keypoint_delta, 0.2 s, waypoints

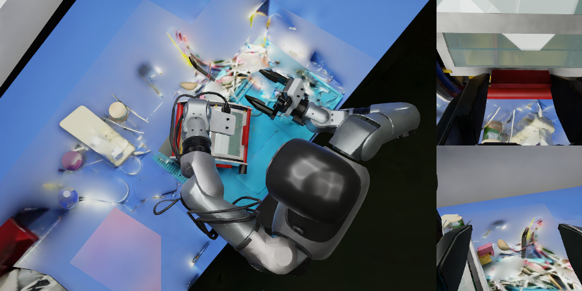R 92 1061 341, -87 -5 49, 47 19 86, 72. L -56 1108 242, -6 100 -1, -11 -1 -99, 50. Camera 1206, 0 98 18, 100 0 0

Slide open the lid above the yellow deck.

R500500500497498494501500502 L517496500502499502499500493
